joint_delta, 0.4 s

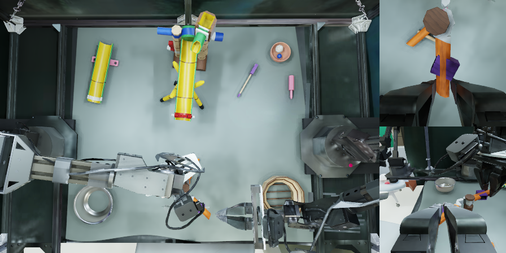R joints 44 -4 52 58 -53 -35, -177 -83 187, -4 98 -17, 100 4 -1, 0. L joints -9 16 -4 1 79 52, -54 46 138, 4 1 -100, -46 89 0, 15. Camera 3 -2 854, 7 0 -100, 0 -100 0

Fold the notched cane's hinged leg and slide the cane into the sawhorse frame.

L502504496500500502485
